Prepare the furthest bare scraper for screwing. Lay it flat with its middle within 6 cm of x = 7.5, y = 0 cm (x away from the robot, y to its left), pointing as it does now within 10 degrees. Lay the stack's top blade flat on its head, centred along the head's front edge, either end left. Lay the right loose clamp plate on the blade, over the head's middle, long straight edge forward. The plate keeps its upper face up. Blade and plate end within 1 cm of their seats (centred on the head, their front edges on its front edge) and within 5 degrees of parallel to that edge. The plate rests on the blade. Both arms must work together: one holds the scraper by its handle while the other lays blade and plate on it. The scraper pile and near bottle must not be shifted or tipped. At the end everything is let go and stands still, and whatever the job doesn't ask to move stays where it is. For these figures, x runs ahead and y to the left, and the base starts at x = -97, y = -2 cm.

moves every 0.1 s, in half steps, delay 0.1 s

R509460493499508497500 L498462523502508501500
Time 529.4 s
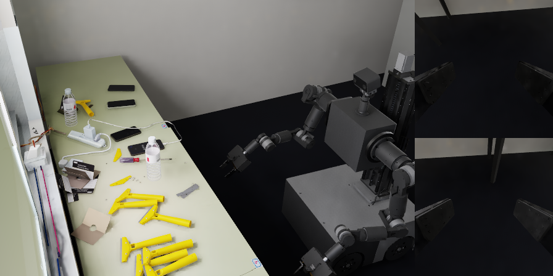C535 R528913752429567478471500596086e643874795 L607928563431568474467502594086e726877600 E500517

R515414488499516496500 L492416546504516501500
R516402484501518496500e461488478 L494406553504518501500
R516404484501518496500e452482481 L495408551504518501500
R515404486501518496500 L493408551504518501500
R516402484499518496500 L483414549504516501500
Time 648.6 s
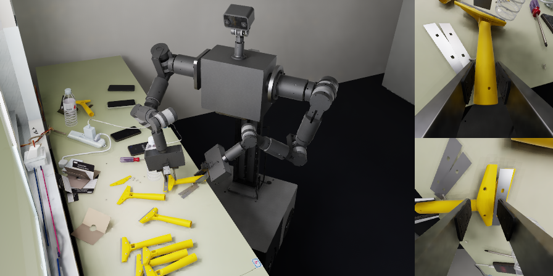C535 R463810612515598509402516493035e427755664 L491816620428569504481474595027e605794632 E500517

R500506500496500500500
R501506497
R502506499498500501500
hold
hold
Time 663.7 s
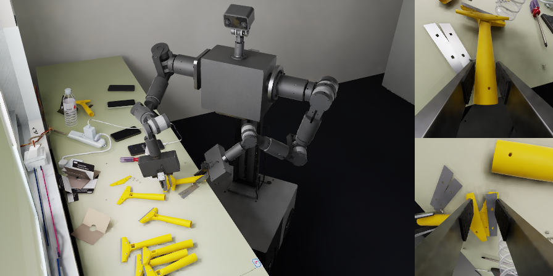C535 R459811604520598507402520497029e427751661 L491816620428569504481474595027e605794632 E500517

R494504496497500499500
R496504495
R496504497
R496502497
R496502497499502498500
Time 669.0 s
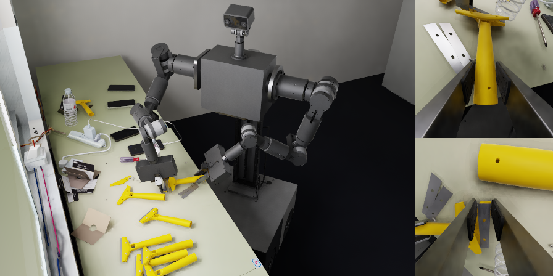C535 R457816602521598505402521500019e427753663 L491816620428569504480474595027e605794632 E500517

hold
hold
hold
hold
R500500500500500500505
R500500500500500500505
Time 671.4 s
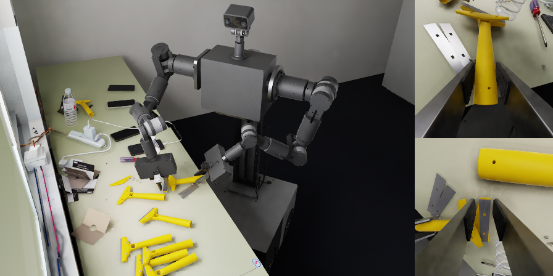C535 R457813603522597506402522500033e426752662 L491816620428569504480474595027e605794632 E500517

R509492514503488501500
R510492511502490499500
R510492515504488500500
R510492515504486500500
R508494507502492499500
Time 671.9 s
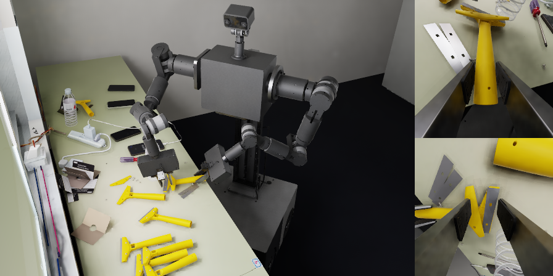C535 R459811607521597512403522489036e427751661 L491816620428569504480474595027e605794632 E500517

R506498508502494499500
R508498512503492501500
R510496511503492501500
R509496509502492499500
R506498508502492499500
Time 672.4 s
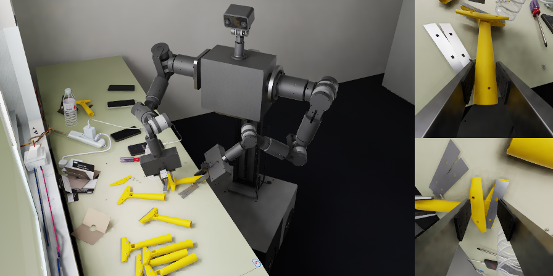C535 R461810609520597515404522484036e428751661 L491816620428569504480474595027e605794632 E500517

R504498505
R504500505500496500500
R505500506501496502500
R505500506503496501500
R504500505502496499500
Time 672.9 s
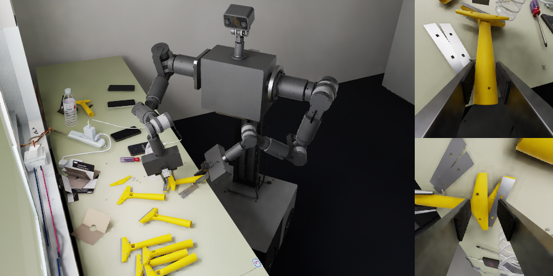C535 R462810611519597517405522480036e429750660 L491816620428569504480474595027e605794632 E500517

R504500505500496500500e493492499
R505500506500496500500e493492499
R503498505502496499500
R503500505502496499500
hold
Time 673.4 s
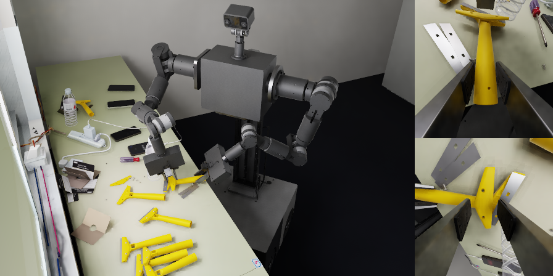C535 R464810612519596519406523476036e429750660 L491816620428569504480474595027e605794632 E500517

R503502501
R503504501
R504504503500498500500
R502504504
R502506504500498500500
hold
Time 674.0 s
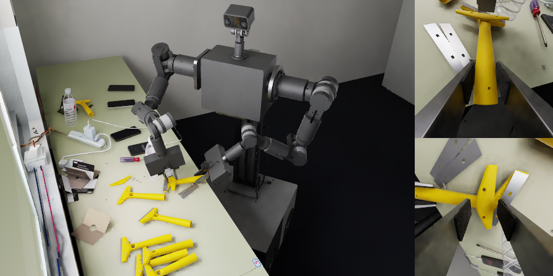C535 R464811613518596519406523475036e429750660 L491816620428569504480474595027e605794632 E500517

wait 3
R500502500
R500504500
R502504499
R502504499
R500504500
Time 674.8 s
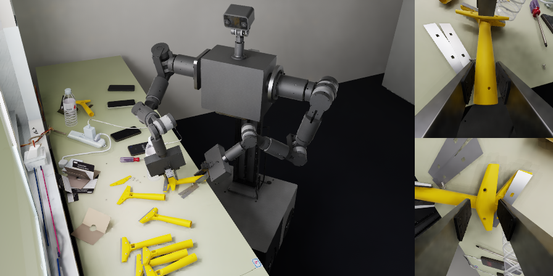C535 R465812613518596519406523474036e429750660 L491816620428569504480474595027e605794632 E500517

R500504500
hold
R501502502
R501502502
R500504500
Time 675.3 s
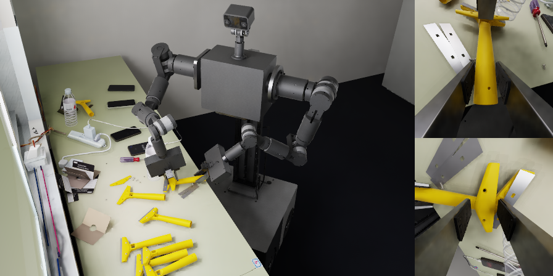C535 R465813613518596520406523474036e429751661 L491816620428569504480474595027e605794632 E500517

hold
R501502502
R501502502
R500504500
hold
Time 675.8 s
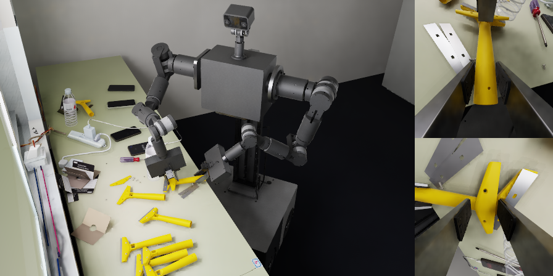C535 R465813614518596519406523474036e429751661 L491816620428569504480474595027e605794632 E500517

R500502500e496492497
R500502500e496492497
hold
hold
R500498500
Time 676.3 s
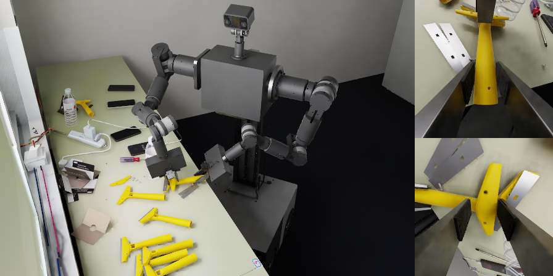C535 R465814613518596519406523474036e429751661 L491815620428569504481474595027e605794632 E500517

R498496501
hold
hold
hold
hold
R500498500500500500495
R500500500500500500495
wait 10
R500500500
R501502502
hold
hold
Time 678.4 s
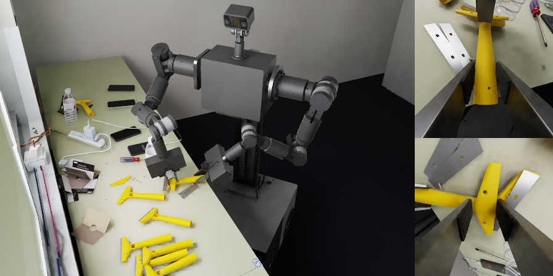C535 R465814613518596519406523474032e429751661 L491815620428569504481474595027e605794632 E500517

hold
hold
hold
R500500500500500500495
R500500500500500500495
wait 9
R500500500500500500495
R500500500500500500506
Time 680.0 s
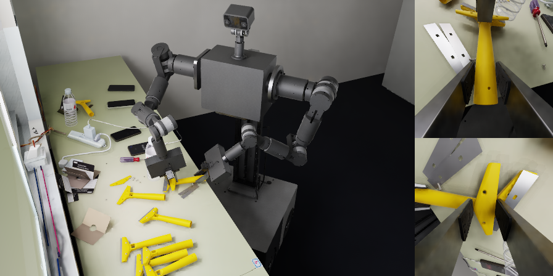C535 R465814613518597519406523474030e429751661 L491815620428569504480474595027e605794632 E500517

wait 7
R502498499
R502496499
R500496500
R499496498
hold
hold
hold
hold
R498496501
R498492501
R497490499500502500500
R493490499500504500500
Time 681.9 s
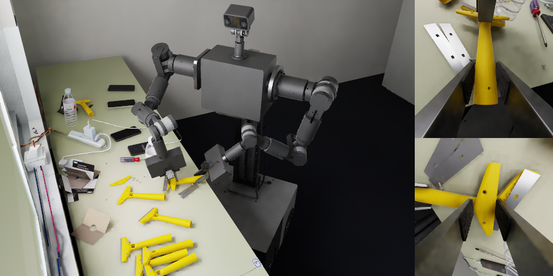C535 R465813614518596519406523474030e428751661 L491815620428569504480474595027e605794632 E500517

R490496498497510499500
R489502496495512498500
R492500497497506499500
R493500499498508501500
R492502497497510499500
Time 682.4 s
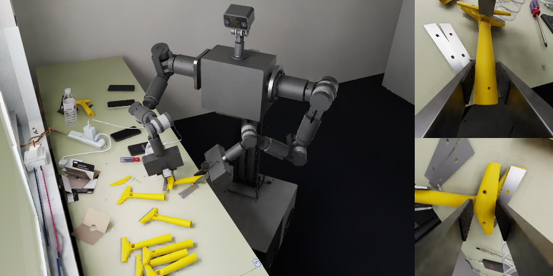C535 R463812613520597516405523480030e425752663 L491815620428569504480474595027e605794632 E500517

R490502498497508499500
R492502497498508501500
R492502497497508499500
R492500497497508499500
R495500498498506501500
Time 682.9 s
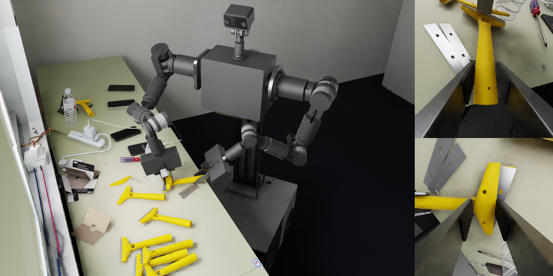C535 R461813613522597512403523488030e423754665 L491815620428569504480474595027e605794632 E500517

R495502498498506501500e504512505
R493502499499506498500e503514507
R495502498499506498500
R495500498498508501500
R497500499
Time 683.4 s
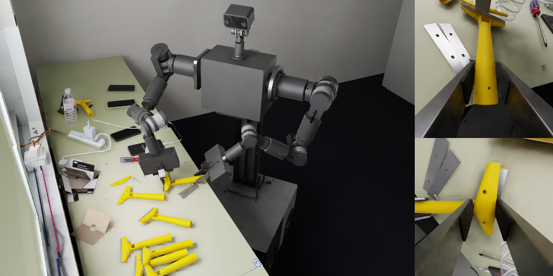C535 R459813612523597509403523494030e422756667 L491815620428569504480474595027e605794632 E500517

R495500498497504499500
R492500497497506499500
R493502499500506500500
R495502498498506501500
R496500497
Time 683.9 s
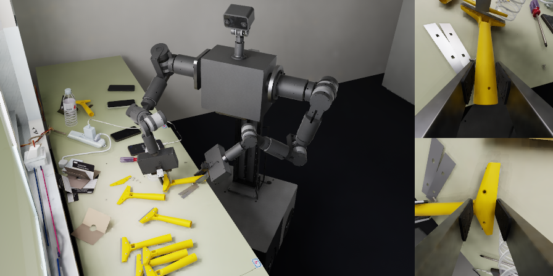C535 R458813612523597506403523498030e421757668 L491815620428569504480474595027e605794632 E500517

hold
Re507506501
Re507506501
hold
hold
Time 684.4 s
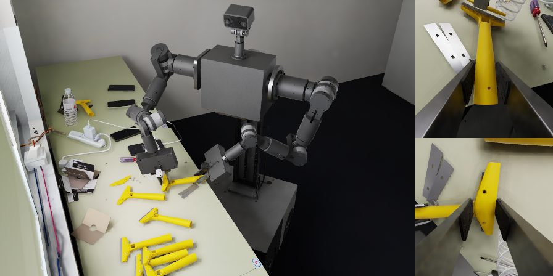C535 R457813611523597505403523500030e421758668 L491815620428569504480474595027e605794632 E500517

hold
R499502503
R502504504
R501506502
R501506502502502499500
R501504502
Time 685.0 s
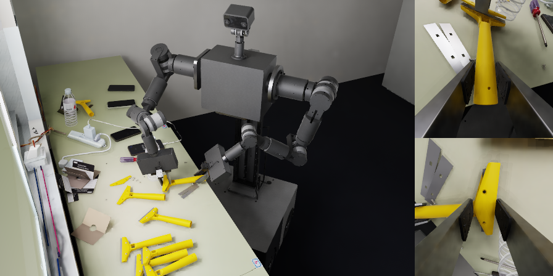C535 R458814612523597506403524500030e421759669 L491815620428569504480474595027e605794632 E500517

R501502502
R500502500
R500502500
hold
hold
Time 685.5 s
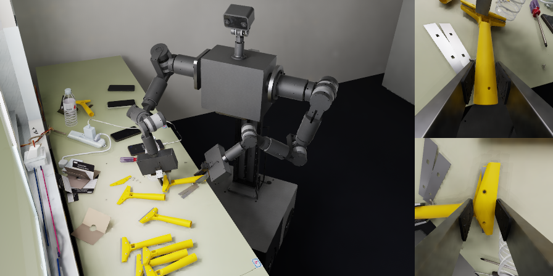C535 R458815612524597506403524500030e421759669 L491815620428569504480474595027e605794632 E500517

hold
hold
R500496500
R499494498
R497494499
R498494501
R497496499
R494498496
R496498497
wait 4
R503500501
R506498499
R506498499
R506500499
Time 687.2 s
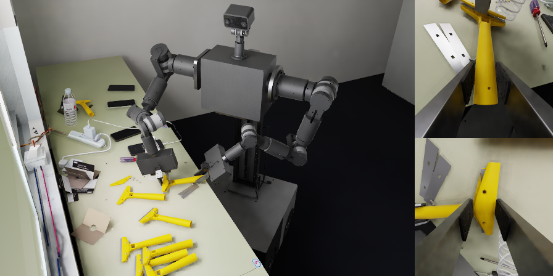C535 R458815612524597506403524500030e421759669 L491815620428569504480474595027e605794632 E500517

R506502499
R504500500
hold
hold
hold
hold
R502500499
R502502499
R501502502
hold
R500502500
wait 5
R501502502
hold
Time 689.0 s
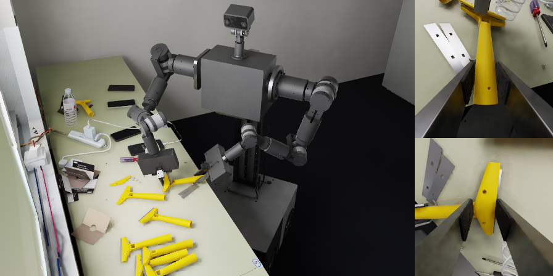C535 R459815612524597506403524500030e422759668 L491815620428569504480474595027e605794632 E500517

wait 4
R500498500
R498494501
R498496501
hold
hold
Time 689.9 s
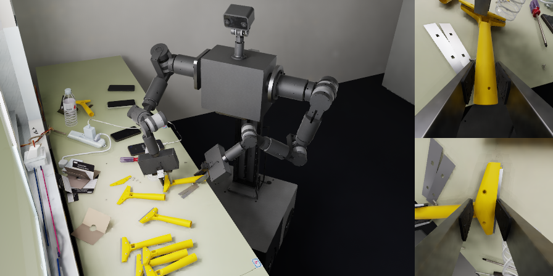C535 R459815612524597506403524500030e422759668 L491815620428569504480474595027e605794632 E500517

hold
R500498500500500500514
R500500500500500500505
R500500500500500500495
hold
hold
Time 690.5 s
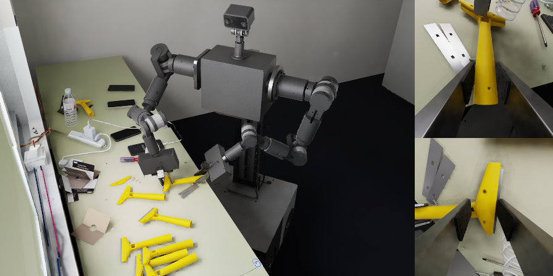C535 R459814612524597506403524500035e422759668 L491815620428569504480474595027e605794632 E500517

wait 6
R499492498
R497488499
R498486501
R497486499
R498476492
R500468487
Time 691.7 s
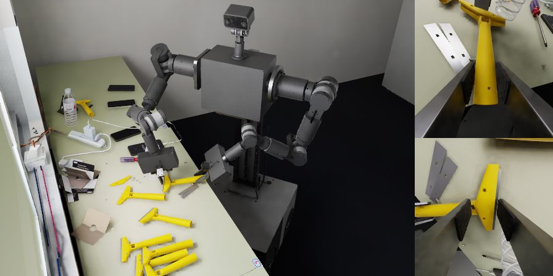C535 R458812611523597506403524500035e422757667 L491815620428569504480474595027e605794632 E500517

R503466483
R504464485e517482481
R504464485e517482481
R505466482
R504480489
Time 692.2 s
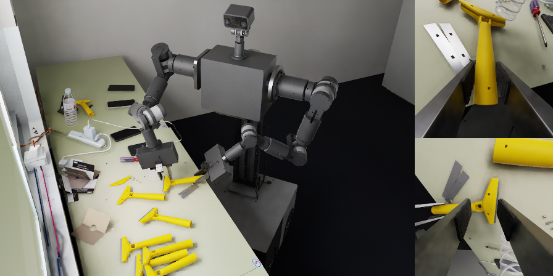C535 R459802607523597506403523501035e424752663 L491815620428569504480474595027e605794632 E500517

R501494497
hold
hold
L500498500500500500514
L500498500500500500513
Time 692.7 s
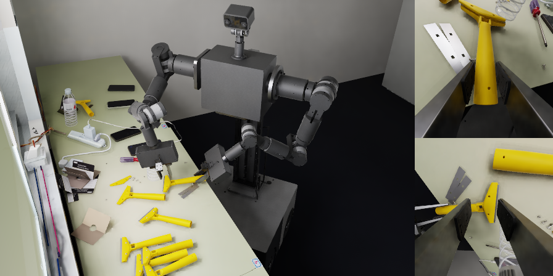C535 R459801606523597505403523500035e425750662 L491815620428569504481474595035e605794632 E500517

hold
hold
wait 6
L502488495
L505474491
L506468490
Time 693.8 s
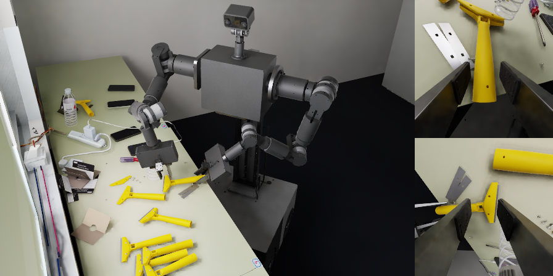C535 R459801606523597505403523500035e425750662 L492814619428570504481475595040e604793631 E500517

L509470491
L512470497
L514470498
L514472498
L515472499
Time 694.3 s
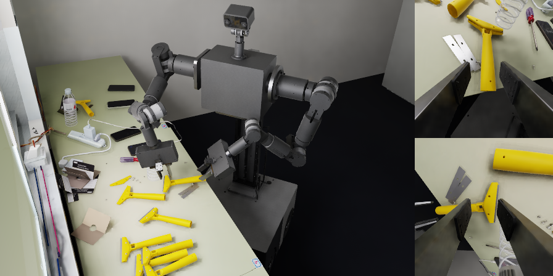C535 R459801606523597505403523500035e425750662 L495806617428570503480475595040e603793629 E500517

L509484500
L502496499
hold
hold
hold
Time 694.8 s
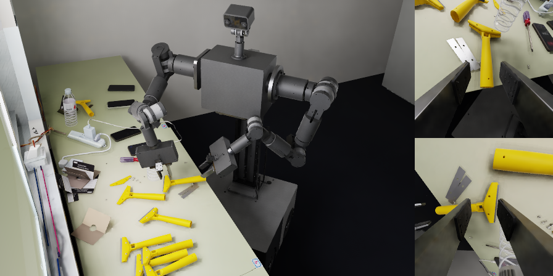C535 R459801606523597505403523500035e425750662 L496804617428569503480475595040e603793628 E500517

hold
hold
hold
hold
hold
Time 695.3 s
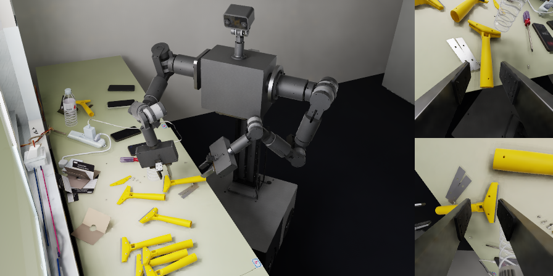C535 R459801606523597505403523500035e425750662 L496804617428569503480475595040e603793628 E500517

hold
hold
hold
hold
hold
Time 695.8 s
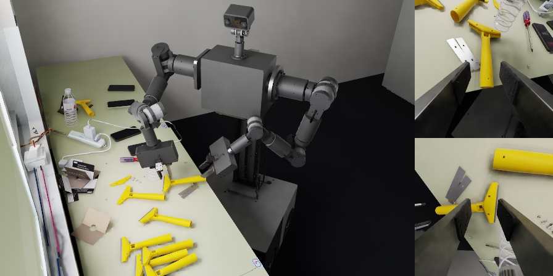C535 R459801606523597505403523500035e425750662 L496804617428569503480475595040e603793628 E500517

done
